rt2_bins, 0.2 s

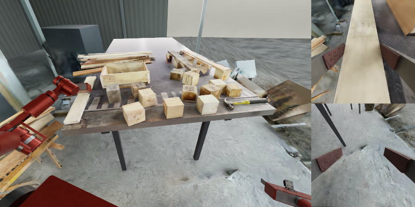R 599 -418 -221, 73 -2 -69, -1 -100 2, 94. L 683 764 19, 65 40 -65, 52 -85 0, 73. Base. Head 20 35. Camera 103 21 488, 77 28 -57, 34 -94 0

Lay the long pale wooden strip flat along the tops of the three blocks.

0 128 128 128 128 128 128 0 128 127 132 127 130 128 165 128 128 128 128 128
